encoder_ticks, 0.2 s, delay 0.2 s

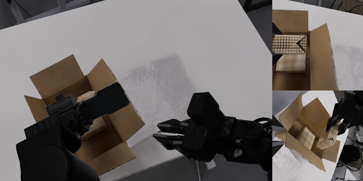R joints 15 -25 17 -132 -6 49 27, 351 -64 215, 50 63 -60, 75 -65 -6, 20. L joints -30 31 -60 -115 -42 71 -53, 468 106 211, 53 -12 -84, -84 -21 -50, 23. Camera 144 62 926, 41 -13 -90, -30 -95 0
2215,1763,2246,546,1985,2609,2357,20,1711,2401,1365,736,1566,2854,1444,23

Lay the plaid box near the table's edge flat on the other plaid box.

2253,1859,2207,544,1946,2708,2314,8,1724,2393,1379,742,1540,2840,1428,19
